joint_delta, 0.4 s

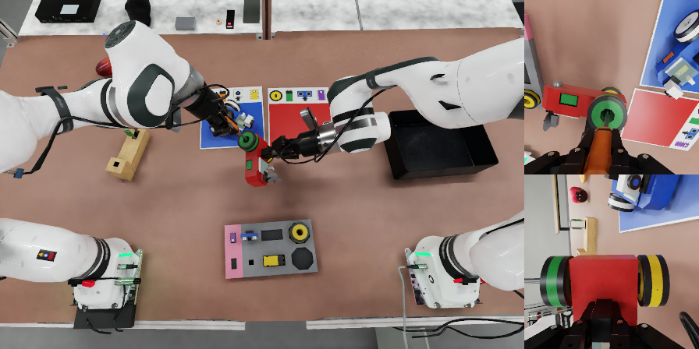R joints 21 17 28 -134 121 140 -67, 311 14 163, -1 90 -43, 1 -43 -90, 19. L joints -10 -15 -35 -140 -42 141 -116, 338 112 278, 1 -43 -90, 99 16 -6, 21. Camera -56 18 936, 36 1 -93, 0 -100 -2

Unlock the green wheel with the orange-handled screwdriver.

R501502500503500496499481 L502491501501504488506480
